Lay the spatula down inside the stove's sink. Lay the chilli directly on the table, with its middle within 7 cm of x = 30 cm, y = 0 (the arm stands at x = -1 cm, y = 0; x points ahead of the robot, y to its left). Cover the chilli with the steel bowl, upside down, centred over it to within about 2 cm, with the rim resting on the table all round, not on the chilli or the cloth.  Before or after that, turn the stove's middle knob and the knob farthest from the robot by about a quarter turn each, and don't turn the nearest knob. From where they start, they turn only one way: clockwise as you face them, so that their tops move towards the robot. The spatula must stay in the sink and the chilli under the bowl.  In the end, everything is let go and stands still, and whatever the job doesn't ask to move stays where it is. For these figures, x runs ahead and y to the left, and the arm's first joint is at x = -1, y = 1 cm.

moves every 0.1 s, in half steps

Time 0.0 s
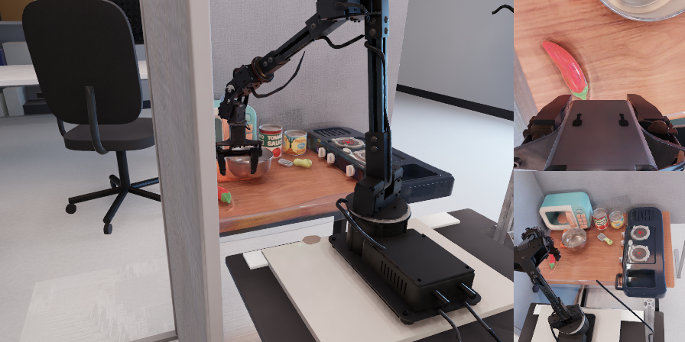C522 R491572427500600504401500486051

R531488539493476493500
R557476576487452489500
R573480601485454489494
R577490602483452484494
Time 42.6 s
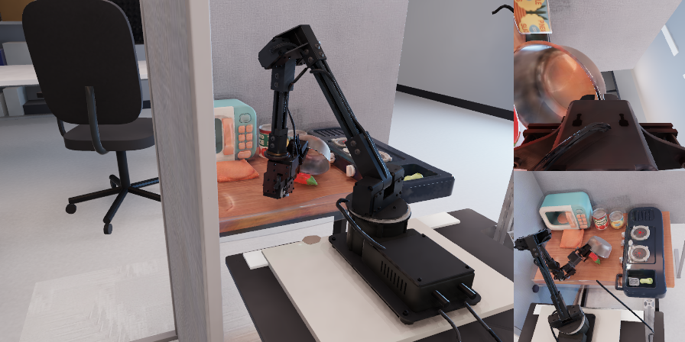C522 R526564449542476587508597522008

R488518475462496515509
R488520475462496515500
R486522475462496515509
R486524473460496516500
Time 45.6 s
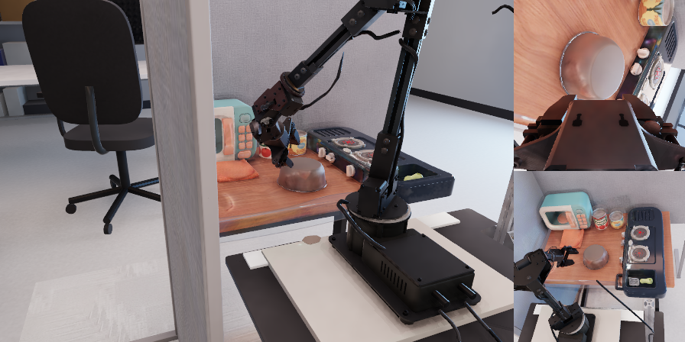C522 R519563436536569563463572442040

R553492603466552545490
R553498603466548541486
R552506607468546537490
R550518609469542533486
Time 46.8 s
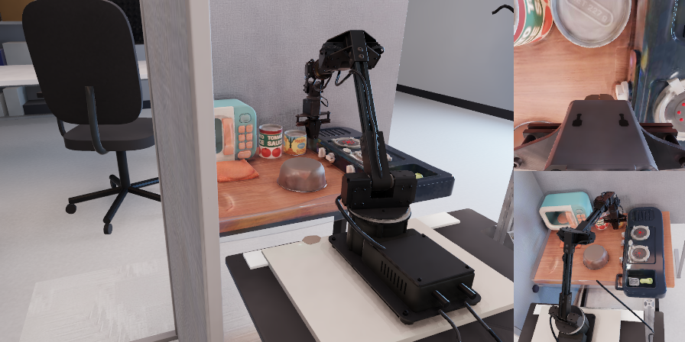C522 R539573489501600500406501465000

R534542519
R521526508
R510510505
R506504505
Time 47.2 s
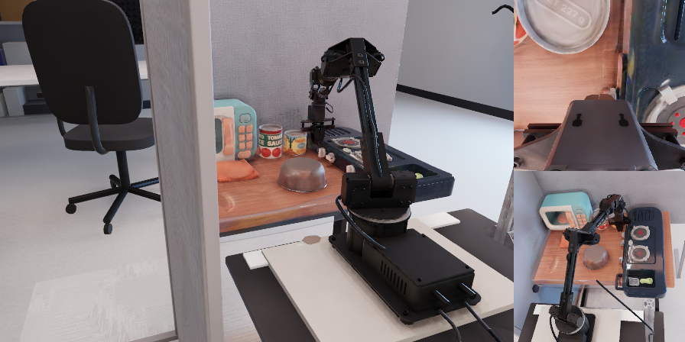C522 R542577490501600498406500466000

R504504502
R504504502
R506504503
R504506500
R506506501
R504506500
R504506500
R506504501
R504506500
R506504501
R504506500
R504506500
R504504500
R504506500
R506506501
R504506500
R504506500
R504506500
R504506500
R504506500
R506506501
R506506501
R506516501
R508526501
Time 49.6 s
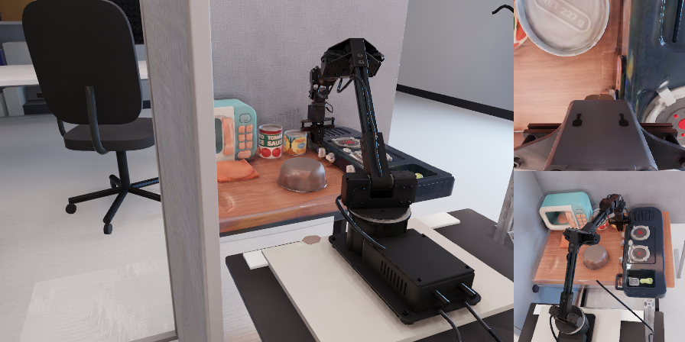C522 R542577491501600500406501466000

R512534501
R514534503
R512528499
R508520499
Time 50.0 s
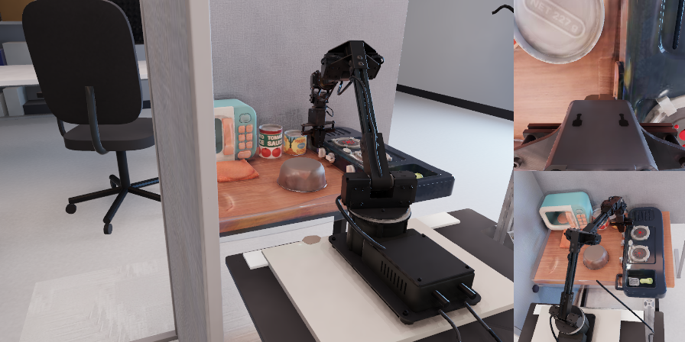C522 R543580492501600501406501465000

R511520489
R514520481
R516514475
R518508476
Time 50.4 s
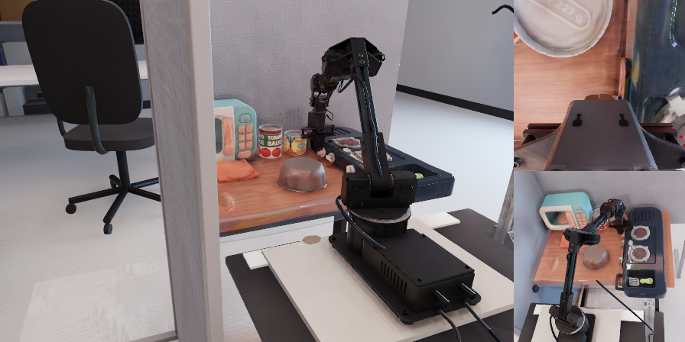C522 R542582489499600501406500465000

R522508476
R522504480
R521484488
R518466496
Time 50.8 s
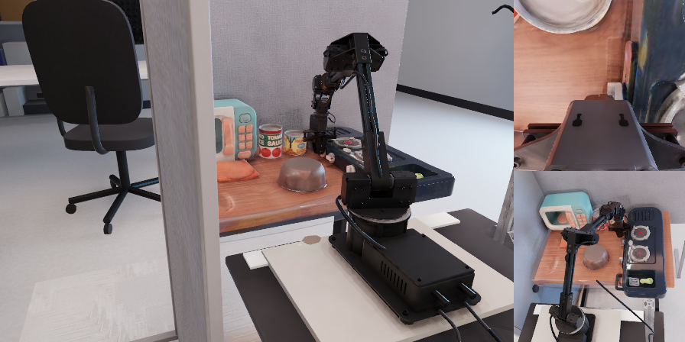C522 R543582486499600498406499465000

R518478498
R514486501
R508496501
R508498501
R508500499
R506498499
R508498501
R508498501
R508498499
R508498499
R508498499
R508496501
R508496501
R508498501
R508498501
R508498499
R508498499
R508498501
R508498501
R508498499
R508496501
R508496501
R506498501
R508496499
R508498499
R497462492500502498514
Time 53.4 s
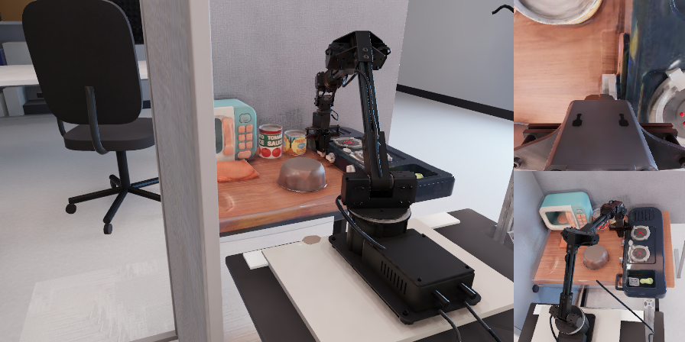C522 R545580485499600497406498466002

R482424482500502498514
R467414471502500498528
R455424462504500498519
R441436448502498498529
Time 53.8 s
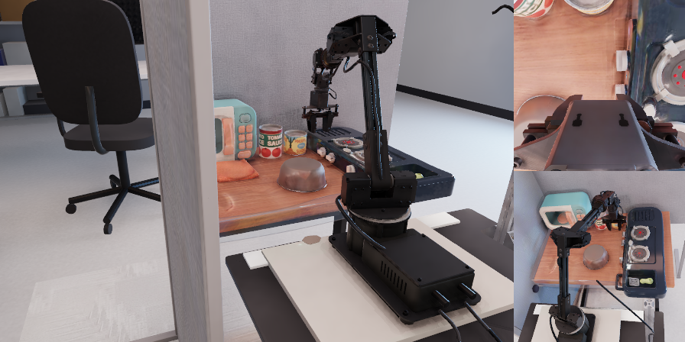C522 R539564479499600498405499468035

R433444442500498498520
R459466464502500498511
R487488487
hold
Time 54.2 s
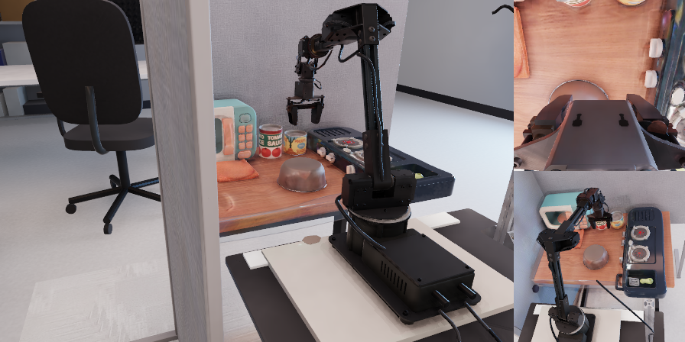C522 R531558473499600499406499465050

R504500498
R506500501
R506500501
R506500501
R506502499
R504502498
R506500501
R506500501
R506500501
R504500500
R506500501
R506500501
R506500501
R504500500
R504500500
R504500500
R504500500
R506500501
R506500501
R506500501
R506500501
R506500501
R506500501
R506500501
hold
R504500500
hold
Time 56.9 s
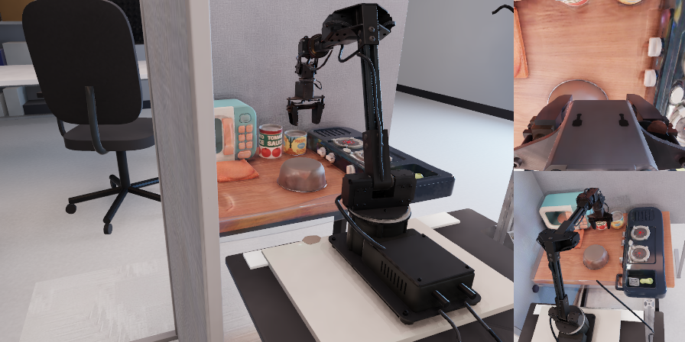C522 R531559473500600498406499466050

hold
hold
hold
hold
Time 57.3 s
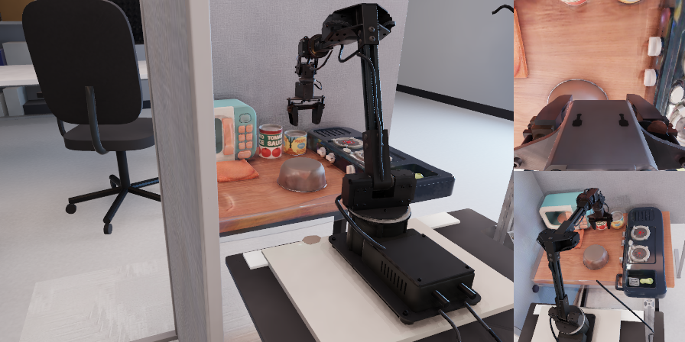C522 R531559473500600498406500466050

hold
hold
hold
hold
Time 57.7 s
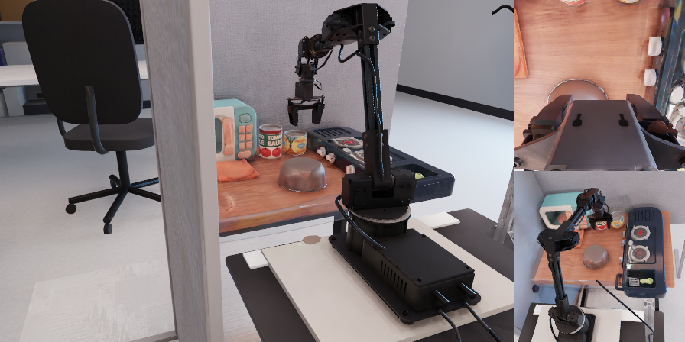C522 R531559473500600498406500466050

done
